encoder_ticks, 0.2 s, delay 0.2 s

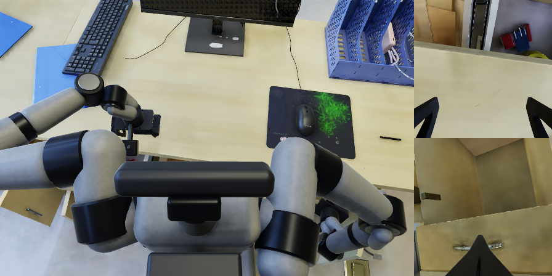R joints 0 66 -80 -75 -68 68 8, 178 -468 -174, 78 -37 -50, 51 84 16, 0. L joints -26 80 -33 -138 -36 -47 -75, 309 185 74, 2 2 -100, 2 100 2, 89. Camera -113 -9 859, 46 -1 -89, -1 -100 1
2049,2804,1142,1199,1274,2817,2138,0,1754,2960,1668,480,1634,1517,1191,89

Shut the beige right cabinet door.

2090,2975,1183,1171,1311,2624,2135,0,1754,2960,1668,480,1634,1517,1191,89
